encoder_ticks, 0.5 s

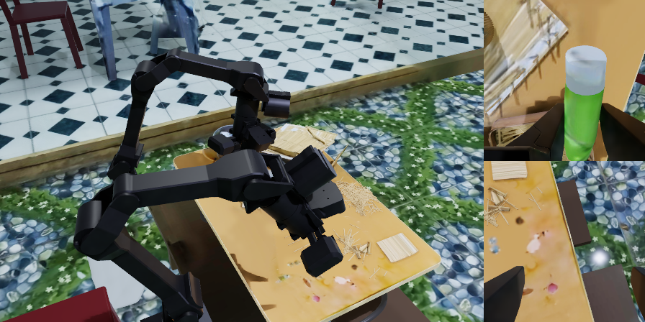R joints -14 62 64 -53 -1 -1, 280 -318 225, 60 -14 -79, -22 -98 0, 60. L joints -27 109 96 -84 8 49, 283 81 128, -18 -7 -98, -95 -26 19, 18. Camera -88 -734 839, 33 71 -62, 91 -42 0
1887,2754,2773,1440,2039,2034,60,1744,3291,3138,1095,2144,2600,18

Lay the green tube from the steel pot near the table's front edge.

1887,2754,2773,1440,2039,2034,60,1458,3474,3309,1084,2063,2198,14
